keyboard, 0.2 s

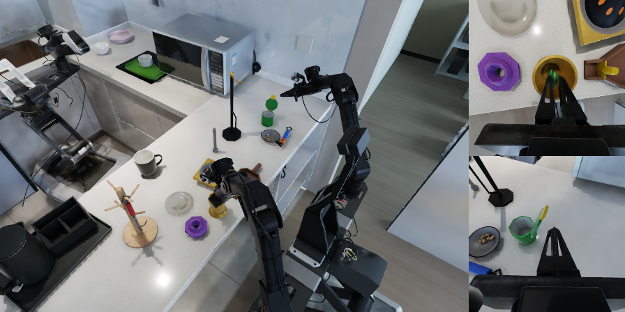R 258 862 1248, -90 41 14, 17 3 98, 0. L -58 903 628, -30 88 37, 70 -5 71, 10. Camera 996, 1 73 69, 100 -1 0

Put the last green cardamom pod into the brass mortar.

R> a2 r3 w4 L> x3
